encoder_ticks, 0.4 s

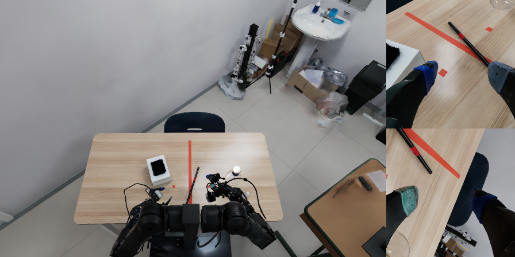R joints -17 44 -13 112 -63 23 18, 258 -101 181, 60 58 -55, 43 34 83, 58. L joints 31 -36 5 92 -2 -31 -26, 203 129 144, 65 -70 -31, -75 -66 -7, 57. Camera -197 29 1374, 56 -3 -83, -2 -100 3
1849,2552,1895,3326,1334,2304,2251,58,2400,1641,2110,3099,2028,1694,1750,57

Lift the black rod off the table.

2134,2500,1722,3169,1235,2439,2335,57,2378,1618,2139,3219,1967,1719,1975,56
